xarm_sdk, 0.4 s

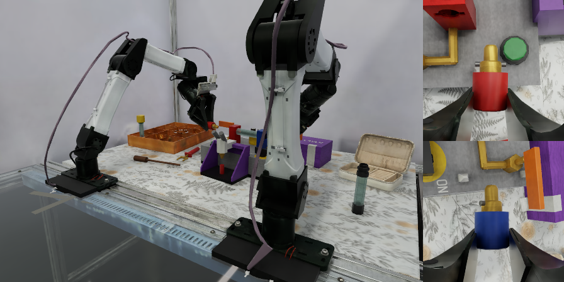R 346 -222 160, 48 63 -61, 87 -23 44, 28. L 386 111 132, -12 -80 -58, -98 18 -3, 28. Camera -482 -471 350, 81 53 -26, 55 -84 -1
right.set_servo_cartesian([345.8, -221.8, 160.1, 144.0, -41.3, 100.8])
right.set_gripper_position(257)
left.set_servo_cartesian([385.9, 111.4, 131.8, -176.9, -54.2, -102.7])
left.set_gripper_position(257)

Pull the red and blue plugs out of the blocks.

right.set_servo_cartesian([323.5, -246.3, 133.0, 161.0, -40.0, 81.5])
right.set_gripper_position(0)
left.set_servo_cartesian([320.7, 118.8, 137.4, -173.2, -48.4, -113.4])
left.set_gripper_position(0)
